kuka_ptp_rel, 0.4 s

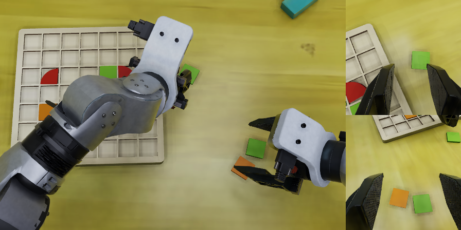R joints -18 -59 21 -4 34 13 51, 262 -118 63, 29 79 -55, 94 -35 -1, 59. L joints -63 16 -38 23 -70 55 35, 384 -19 41, 58 -27 -77, -40 -92 2, 34. Camera 100 -19 705, 31 0 -95, 1 -100 0

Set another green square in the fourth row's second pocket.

R: PTP_REL {A1 0.11, A2 -0.06, A3 -0.04, A4 -0.14, A5 0.05, A6 0.03, A7 -0.07}
R: GRIP(59.1)
L: PTP_REL {A1 -2.48, A2 -3.16, A3 -2.21, A4 6.79, A5 3.00, A6 -2.81, A7 -4.26}
L: GRIP(34.0)
